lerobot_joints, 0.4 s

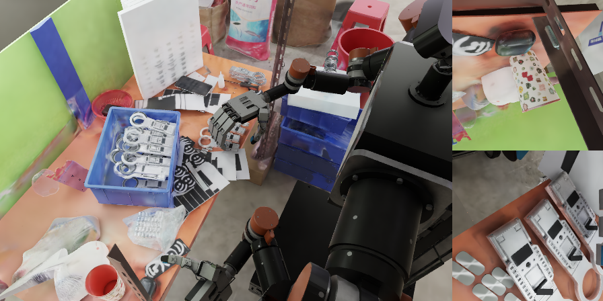R joints 133 -79 -124 -64 -70 -37 104, 446 -113 32, -4 14 -99, -89 -45 -3, 89, tips -100 -50 144, -131 -157 145, -103 -174 142, -74 -188 139. L joints -96 -87 -40 89 95 -130 31, 386 485 148, 94 2 -33, -13 95 -30, 144, tips -105 35 147, -157 204 127, -127 222 126, -95 234 127. Camera 128 617 1039, 28 -53 -80, -88 -47 0
{"right_j1.pos": 133.2, "right_j2.pos": -78.9, "right_j3.pos": -123.6, "right_j4.pos": -64.2, "right_j5.pos": -69.8, "right_j6.pos": -36.7, "right_j7.pos": 104.5, "right_grip.pos": 62, "right_thumb_x.pos": -99.9, "right_thumb_y.pos": -50.0, "right_thumb_z.pos": 144.4, "right_index_x.pos": -130.9, "right_index_y.pos": -156.6, "right_index_z.pos": 144.5, "right_middle_x.pos": -103.3, "right_middle_y.pos": -174.0, "right_middle_z.pos": 142.0, "right_ring_x.pos": -73.5, "right_ring_y.pos": -187.7, "right_ring_z.pos": 139.2, "left_j1.pos": -96.1, "left_j2.pos": -86.7, "left_j3.pos": -40.4, "left_j4.pos": 88.5, "left_j5.pos": 95.3, "left_j6.pos": -130.3, "left_j7.pos": 30.8, "left_grip.pos": 100, "left_thumb_x.pos": -104.6, "left_thumb_y.pos": 35.3, "left_thumb_z.pos": 147.1, "left_index_x.pos": -156.8, "left_index_y.pos": 204.5, "left_index_z.pos": 127.2, "left_middle_x.pos": -127.0, "left_middle_y.pos": 221.8, "left_middle_z.pos": 126.3, "left_ring_x.pos": -94.5, "left_ring_y.pos": 234.4, "left_ring_z.pos": 126.7}

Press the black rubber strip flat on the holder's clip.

{"right_j1.pos": 132.9, "right_j2.pos": -78.7, "right_j3.pos": -123.4, "right_j4.pos": -64.0, "right_j5.pos": -69.2, "right_j6.pos": -37.0, "right_j7.pos": 103.7, "right_grip.pos": 64, "right_thumb_x.pos": -99.8, "right_thumb_y.pos": -50.6, "right_thumb_z.pos": 144.1, "right_index_x.pos": -130.8, "right_index_y.pos": -156.5, "right_index_z.pos": 144.5, "right_middle_x.pos": -103.3, "right_middle_y.pos": -173.9, "right_middle_z.pos": 142.0, "right_ring_x.pos": -73.4, "right_ring_y.pos": -187.6, "right_ring_z.pos": 139.2, "left_j1.pos": -96.1, "left_j2.pos": -86.7, "left_j3.pos": -40.4, "left_j4.pos": 88.5, "left_j5.pos": 95.3, "left_j6.pos": -130.3, "left_j7.pos": 30.8, "left_grip.pos": 100, "left_thumb_x.pos": -104.5, "left_thumb_y.pos": 35.5, "left_thumb_z.pos": 147.1, "left_index_x.pos": -157.1, "left_index_y.pos": 204.9, "left_index_z.pos": 126.9, "left_middle_x.pos": -127.0, "left_middle_y.pos": 221.8, "left_middle_z.pos": 126.3, "left_ring_x.pos": -94.5, "left_ring_y.pos": 234.4, "left_ring_z.pos": 126.7}
